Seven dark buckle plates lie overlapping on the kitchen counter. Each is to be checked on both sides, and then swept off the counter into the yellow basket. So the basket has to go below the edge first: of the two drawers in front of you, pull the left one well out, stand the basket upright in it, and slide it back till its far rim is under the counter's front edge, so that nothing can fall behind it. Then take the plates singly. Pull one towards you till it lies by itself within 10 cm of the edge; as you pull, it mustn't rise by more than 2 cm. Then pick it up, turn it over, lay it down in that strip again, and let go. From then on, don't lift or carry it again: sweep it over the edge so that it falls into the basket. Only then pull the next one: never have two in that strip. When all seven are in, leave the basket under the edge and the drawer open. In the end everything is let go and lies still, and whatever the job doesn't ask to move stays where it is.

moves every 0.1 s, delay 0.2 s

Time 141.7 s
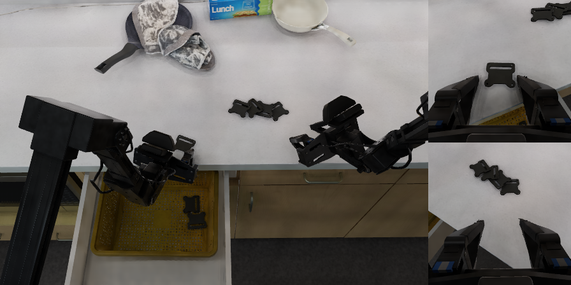C560 R546697369459562567585498553058 L474710369529551581593504465061

L509492509501506500500
L509495508501504500500
L508498508502503499500
L507501506
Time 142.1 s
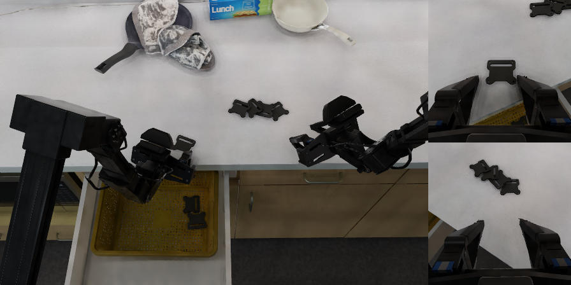C560 R546697369459562567585498553058 L473710369531554578592504461061

L507502505
L507504504
L506506502
L505506501
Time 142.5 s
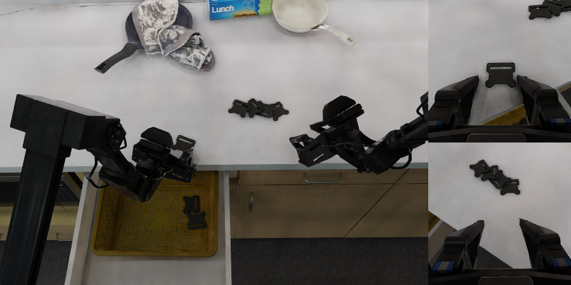C560 R546697369459562567585498553058 L474710370532553579592504460061

L505505500
L504505500
L504505499
L504505499
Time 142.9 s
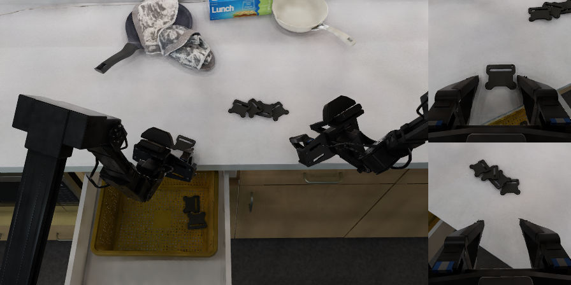C560 R546697369459562567585498553058 L474710371532551579592504460061

L504505499
L504505500
L504505500
L504505499
L504505500
L504505499
L504505500
L504505500
L504505500
L504506499
L504506499
L504506499
L504505499
L504505499
L504505499
L504505499
L504505499
L504505499
L504505499499501501472
L504505499499501501472
L504505499499501501482
L505505498499501501485
L505506497499501501485
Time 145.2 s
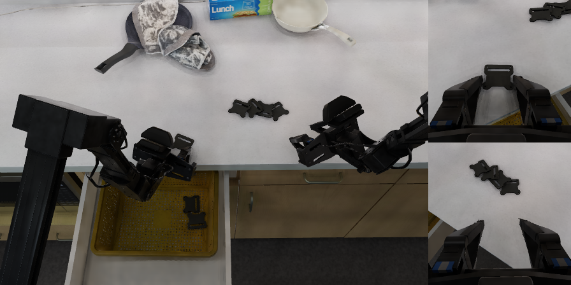C560 R546697369459562567585498553058 L474710371532551580592504460048

L505506497499501501485
L504498498
L504492498
L502478496499500501490
L501463496500498501490
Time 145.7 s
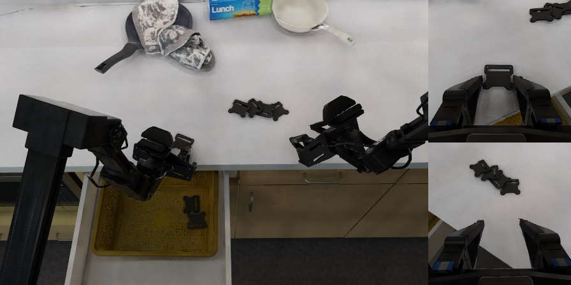C560 R546697369459562567585498553058 L474710371532552580592504461048

L502458500502497500490
L505456505504497498490
L508467505504499498490
L509477505504501498490
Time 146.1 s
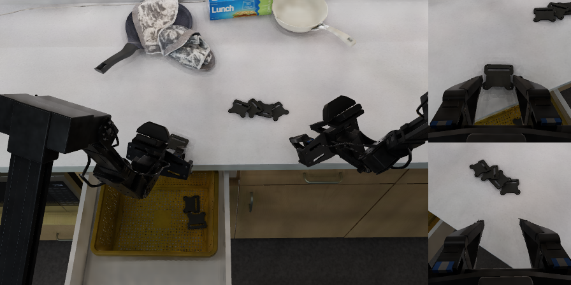C560 R546697369459562567585498553058 L471704368527556578593504465048

L510482506504502499490
L511483506505502499490
L510483507505501498490
L511483507505501498490
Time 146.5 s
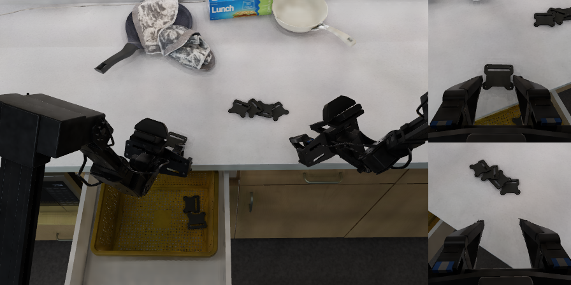C560 R546697369459562567585498553058 L471701368526557578594504466048

L509486505504501499490
L506491504
L502495503
L500499502
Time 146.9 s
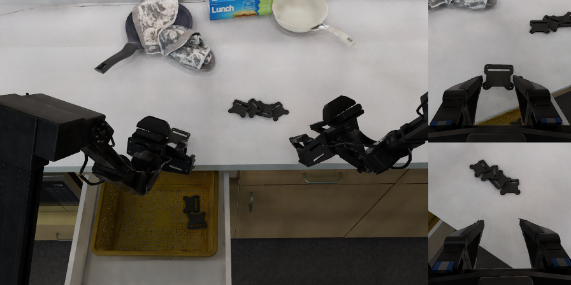C560 R546697369459562567585498553058 L473698369527554580594504465048

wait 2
L500499501493488481490
L500499501487475462490
L499500501483468451490
L497500501482466449490
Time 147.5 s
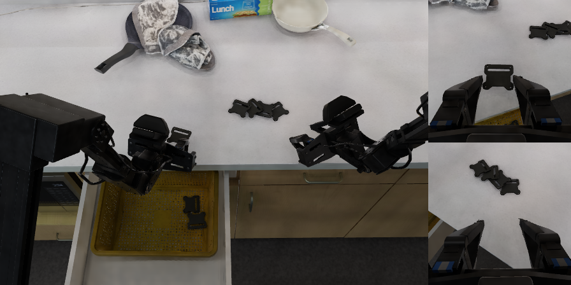C560 R546697369459562567585498553058 L474697369528553580596489474048

L495501501481466449490
L495502501481466449486
L495503501481466450492
L495504500481466450495
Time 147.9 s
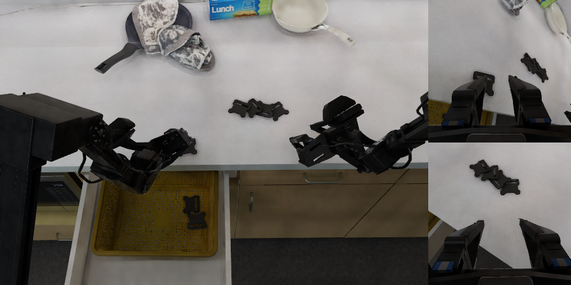C560 R546697369459562567585498553058 L475696369529552580569430521032

L500500500500500500500
L500500500500500500500
L499501499498498497500
L499501499497495493500
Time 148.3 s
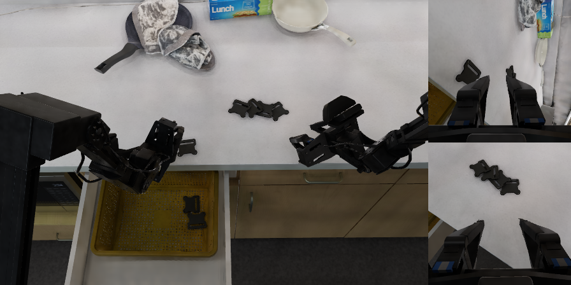C560 R546697369459562567585498553058 L476695370529551581532415542026

hold
L499502499
L499503498
L499503499
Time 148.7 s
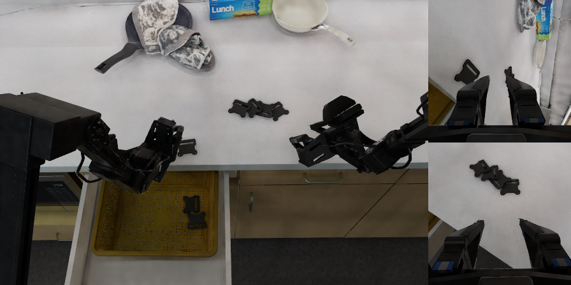C560 R546697369459562567585498553058 L476694370529551581526414544026

L499502499506512519500
L499502499513524538500
L499502499517531550500
L500500500518533552500
L501499500519533552500
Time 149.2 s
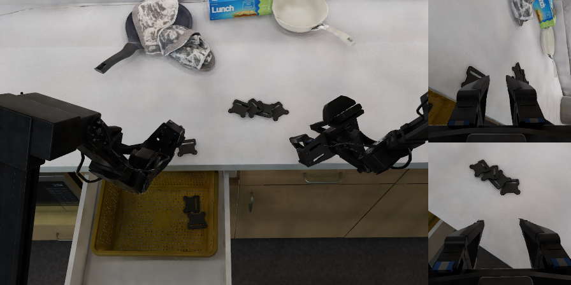C560 R546697369459562567585498553058 L475695370529551581558423528026

L502499500519533551500
L504504498510516535509
L505509496504497520509
L507513495501486512517
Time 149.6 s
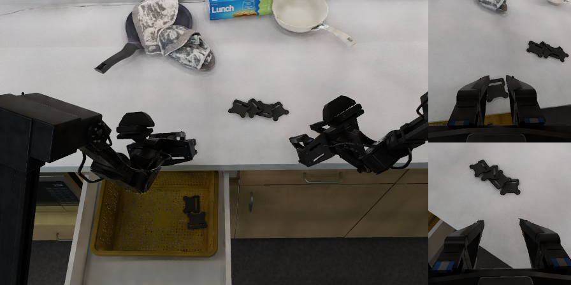C560 R546697369459562567585499553058 L474696369527552581595474484027

L508517493499484510512
L504515495499487506507
L502514496499489505512
L500513498499489505512
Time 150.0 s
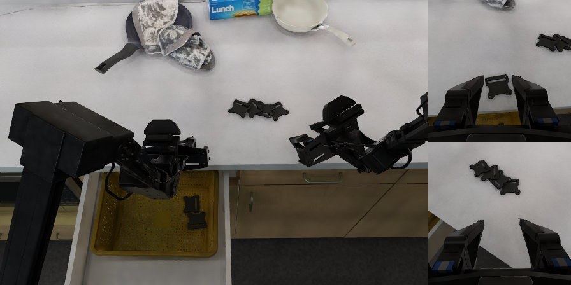C560 R546697369459562567585499553058 L477698368509553584599491495044

L500512498499490505507
L504512496500491505500
L503510497500494503500
L503509498500494503506
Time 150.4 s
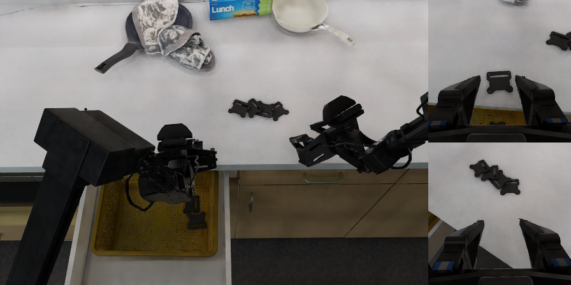C560 R546697369459562567585499553058 L477701367495554584600497507055

L502509498500493504506
L502509498500494504500
L503506499500497502500
L501505499
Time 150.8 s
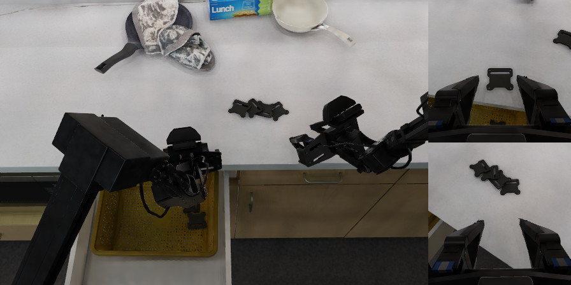C560 R546697369459562567585499553058 L478703366486554583599501515060

L500504501
L500504500
L501504500
L501503500
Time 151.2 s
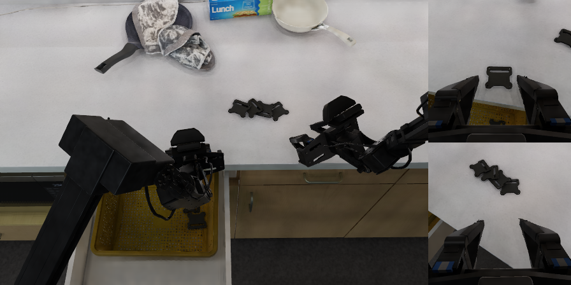C560 R546697369459562567585499553058 L478704365484554583598502517061

hold
hold
hold
hold
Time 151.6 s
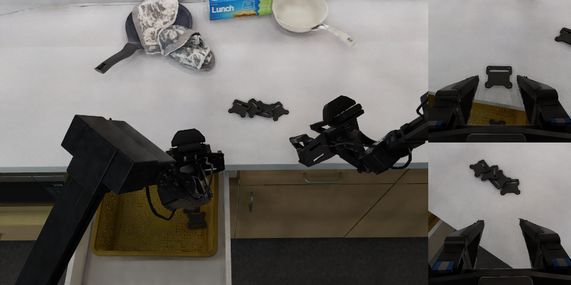C560 R546697369459562567585499553058 L478705366484554583598502517061

L499505506500502501500
L498508511500503501500
L497509513500504501500
L495508513
L494508509
L495508505
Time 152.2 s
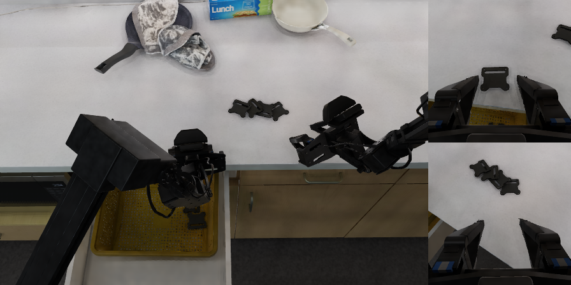C560 R546697369459562567585499553058 L479707368487553584599504512061

L497509503
L496508503
L496506502
L495508501
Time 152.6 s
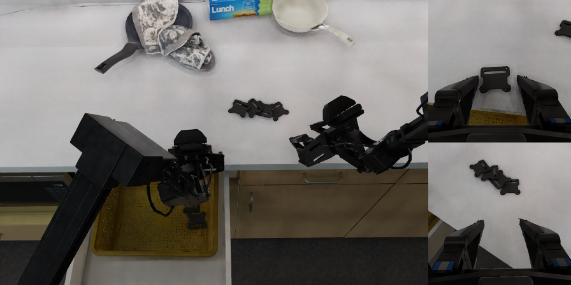C560 R546697369459562567585499553058 L479710369488553584599505511061

L494508500
L495508498
L495507498
L493507498
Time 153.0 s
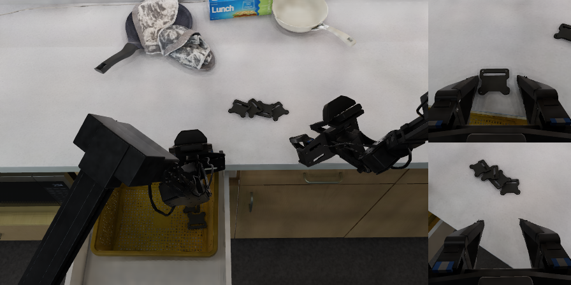C560 R546697369459562567585499553058 L479710370488552585599503512061

L493507498
L494507497
L494507497
L494507498
L494507498
L494507498
L494507498
L494507498
L494507498
L494507498
L494507498
L493506497498500500496
L491506495
L491506495498499500472
L492506495498499500474
L494506495497499500485
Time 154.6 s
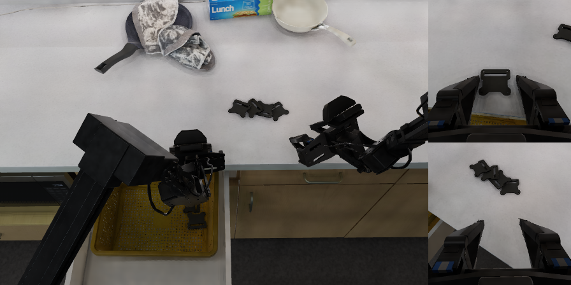C560 R546697369459562567585499553058 L479710371489551585599503511053

L495506494497499500485
L495506494497499500485
L495497494
L495489494497500500490
L494483496498508500490
L493479498499515500490
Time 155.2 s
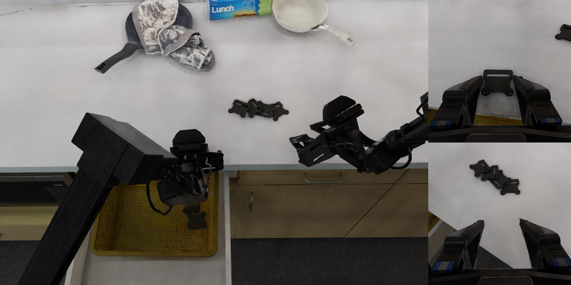C560 R546697369459562567585499553058 L478710370488552585599504512048

L491475502501519499490
L491474504501521499490
L491475503501522499490
L493476501501523499490
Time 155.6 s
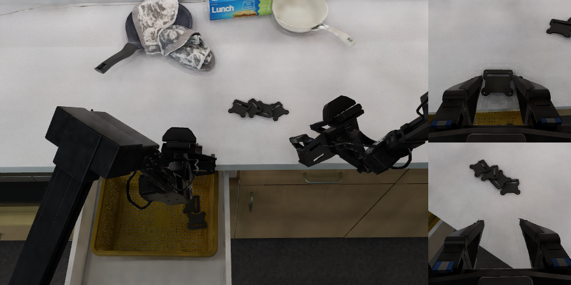C560 R546697369459562567585499553058 L477705369503554584600505493048

L494479500501519499490
L495482500501515500490
L497487500500508500490
L499490500500504499490
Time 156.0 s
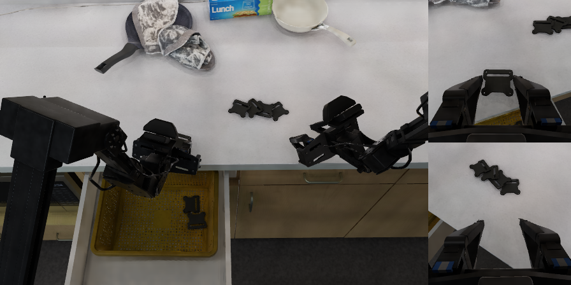C560 R546697369459562567585499553058 L474700369522553581596504471048

L499492501
L497493501
L496492503
L496493502
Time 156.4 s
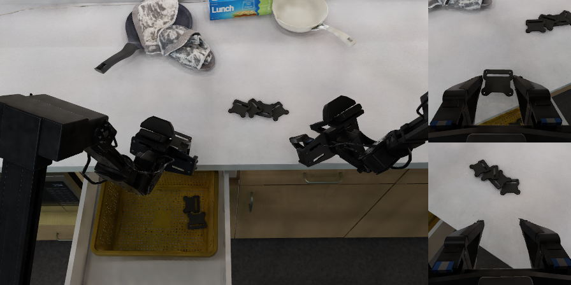C560 R546697369459562567585499553058 L475699369529554579593505462048

L496495502
L498496501
L499498501
hold
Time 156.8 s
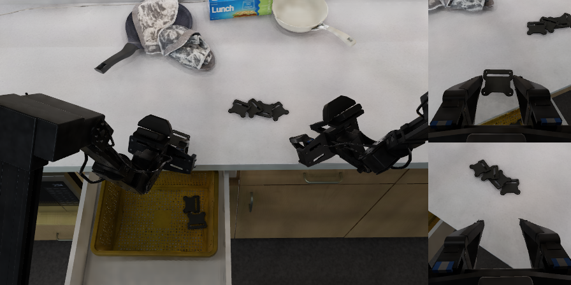C560 R546697369459562567585499553058 L474698369529554579593504463048

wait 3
L500500500494487481490
L500500500487474463490
L499500500483467452490
L499501500482466450490
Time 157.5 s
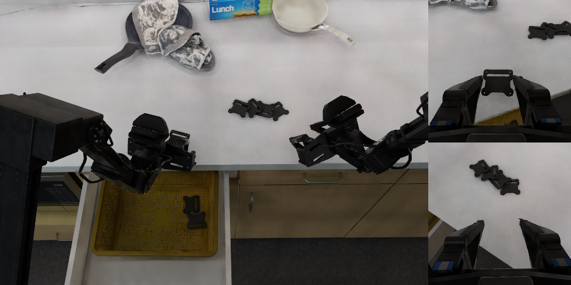C560 R546697369459562567585499553058 L474697369529553580596488473048

L499500500482467450490
L500501500482467450490
L499502499482467450490
L499503499482467451490
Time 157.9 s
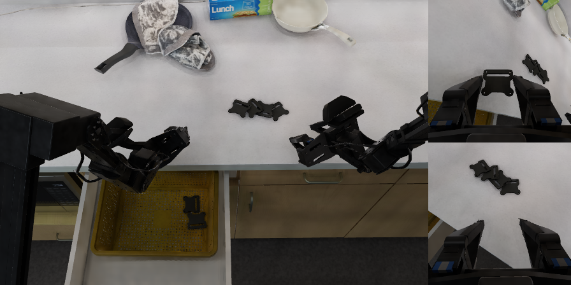C560 R546697369459562567585499553058 L474696369528553580568430522048

L499506497481468451490
L499507497481468451490
L499508496481467451490
L499508496481467451490
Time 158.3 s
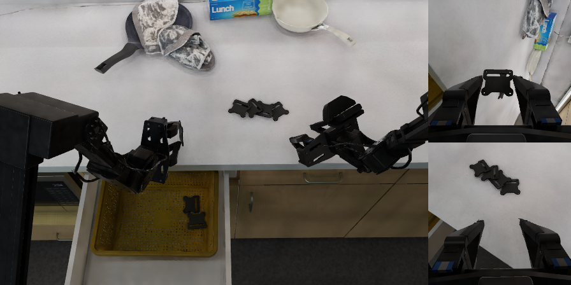C560 R546697369459562567585499553058 L474695370529552581496417555048

L500509495480468451490
L502509494480468451490
L502516494489479464490
L503524493499489477490
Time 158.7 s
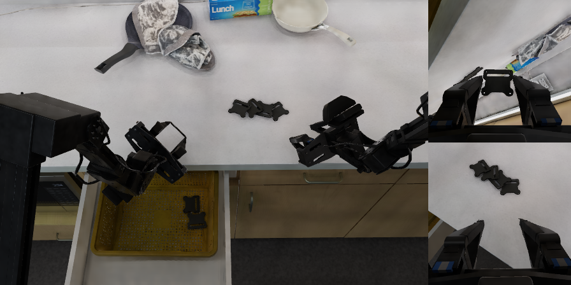C560 R546697369459562567585499553058 L473694371528551581427457553048

L504528493505495483490
L505528496508496483490
L505527496507496485490
L505526497506497488490
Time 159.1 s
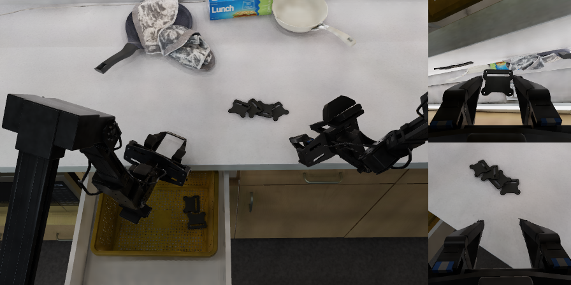C560 R546697369459562567585499553058 L472701370530544585409486539048

L505522497503499493490
L506519497501500497490
L505512497500501499514
L505508497500501500514
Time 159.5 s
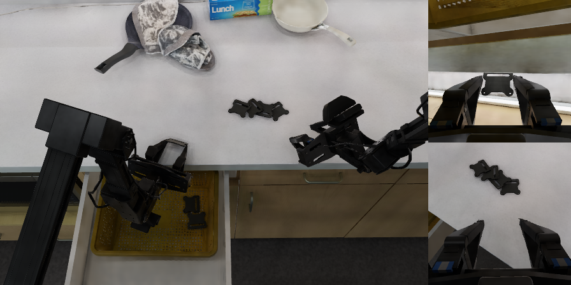C560 R546697369459562567585499553058 L472707370531534589406495535048

L505507496500501500511
L505507497
L505506497
L505505497
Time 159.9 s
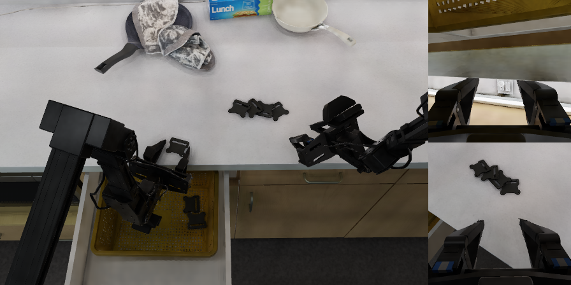C560 R546697369459562567585499553058 L472709370531533589406496535060

L504505496
L501497491498501501500
L498488486498501502500
L499482486496503507500
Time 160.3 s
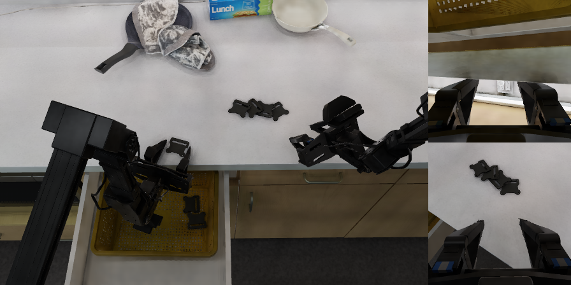C560 R546697369459562567585499553058 L473709370531533589406496534060

L498476491496504511500
L497474497495505514500
L497476498494505516500
L497480498494505515500
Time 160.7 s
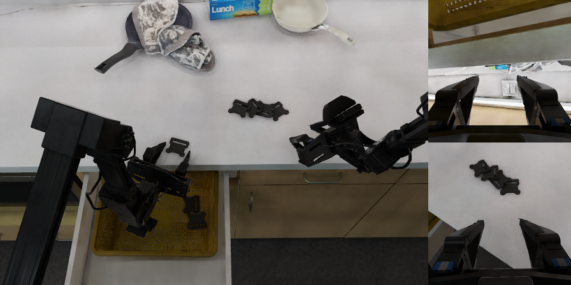C560 R546697369459562567585499553058 L473705365531540586408489538060

L497482498494504513500
L498487498503514527500
L498492499512526542500
L498495499517532549500
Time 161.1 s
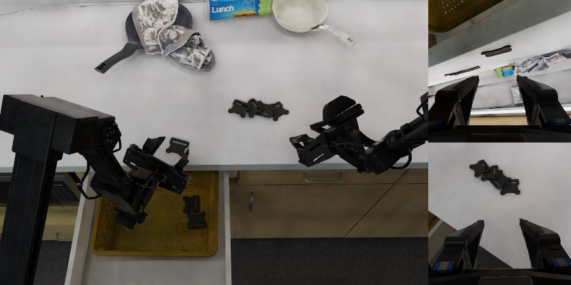C560 R546697369459562567585499553058 L473699365529552581416473547060

L497495500518533550500
L496494501519533551500
L495493503519533551500
L494494503519533551500
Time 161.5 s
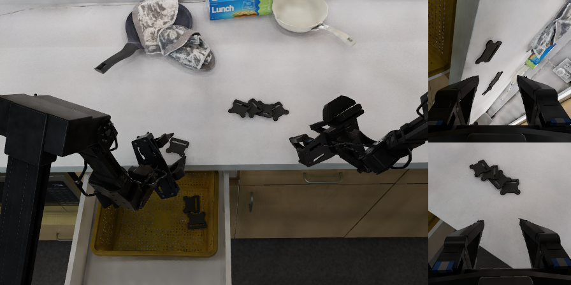C560 R546697369459562567585499553058 L474700364529553580471426560060

L494494503519533551500
L494493503520533551500
L494493503520533551500
L496492503520533551500
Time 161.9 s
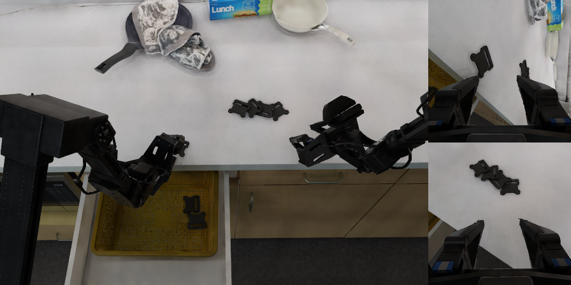C560 R546697369459562567585499553058 L474700363529554579548420537060

L497493503519534551500
L498493503519534551500
L499493502519534551500
L501492502513521532500
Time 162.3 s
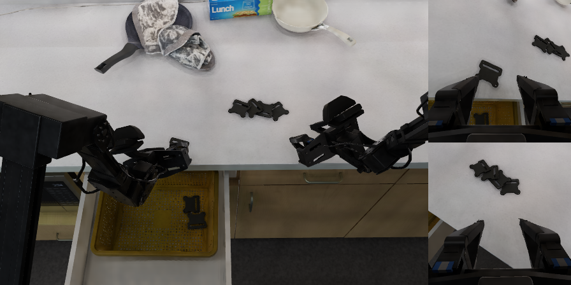C560 R546697369459562567585499553058 L472700364528554579594467490060

L501492502506508512500
L499492503502501502500
L498492503
L498492504
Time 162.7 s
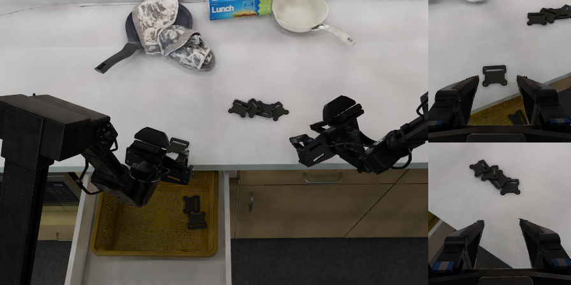C560 R546697369459562567585499553058 L472700363528554579594504465060

L498492504
L499494502
L499496501
L499498500
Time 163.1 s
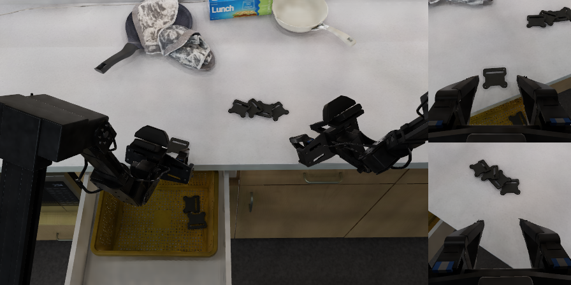C560 R546697369459562567585499553058 L472699364528553580593504464060

hold
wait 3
L499503507499498500492
L499506513497497500492
L500511526494494501472
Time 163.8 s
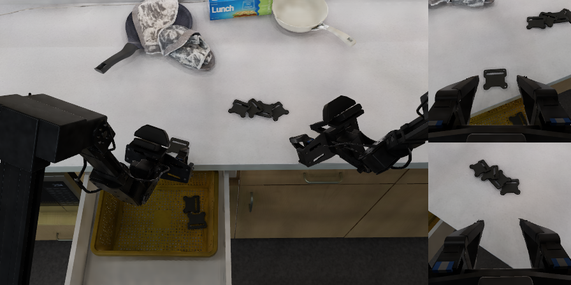C560 R546697369459562567585499553058 L472699364528554580593504465059

L501516535491491502477
L500516529492492501487
L501518529492492501480
L501521532491492501481
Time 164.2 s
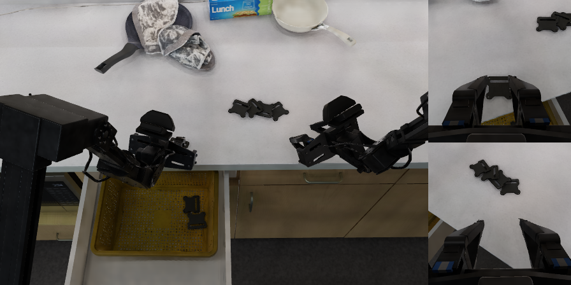C560 R546697369459562567585499553058 L472701372521560577596504471032

L501520524493494501488
L499518513496496500500
L499515506
L499514504
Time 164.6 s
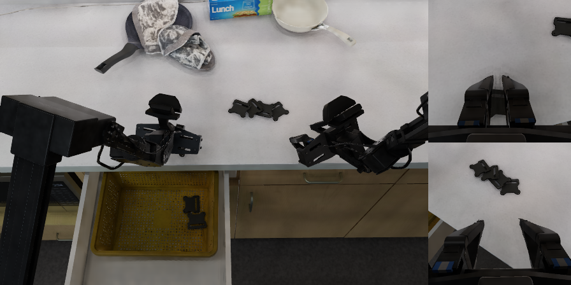C560 R546697369459562567585499553058 L473707380515567573597503478013

L500510501
L500507498
L499505488
L498505477
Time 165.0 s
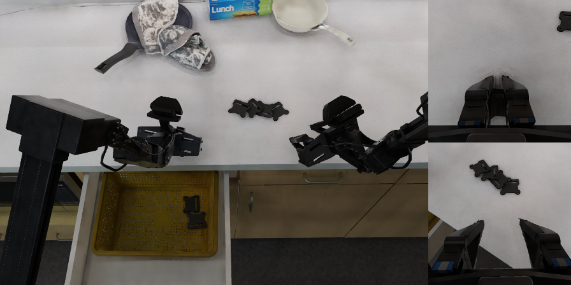C560 R546697369459562567585499553058 L472710380514567573598503479013

L500504470
L501505464
L503504463
L503504462
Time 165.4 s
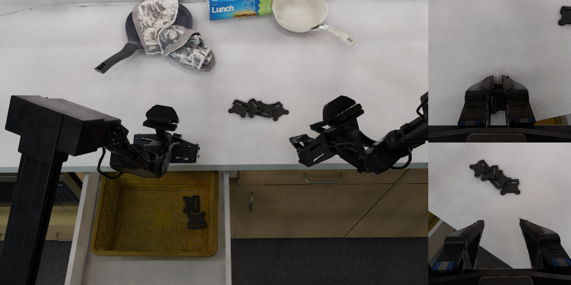C560 R546697369459562567585499553058 L471710374513566574598503480013

L502504462
L502504462
L501500466
L501495470
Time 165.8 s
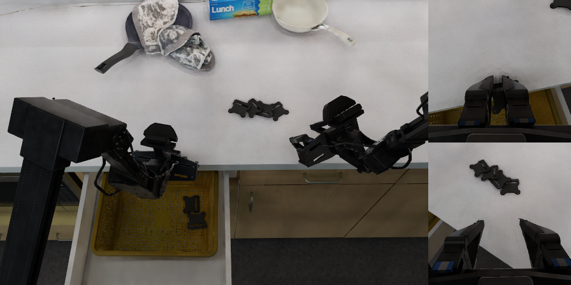C560 R546697369459562567585499553058 L470710363513566574598503480013

L502488480
L503482491
L514486507501503498508
L524494518502505497508
